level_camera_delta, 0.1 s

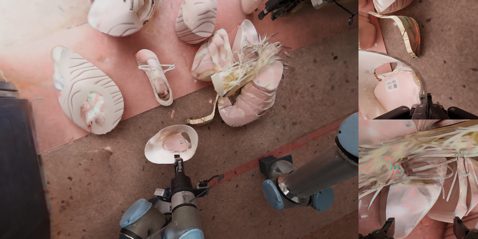R 428 585 341, -31 91 -27, -90 -38 -23, 87. L 62 574 -234, -1 92 39, 3 39 -92, 3. Camera 795, 12 98 -12, 99 -12 0

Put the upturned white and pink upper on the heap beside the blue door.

R500500500500500500500 L397492545502526500497
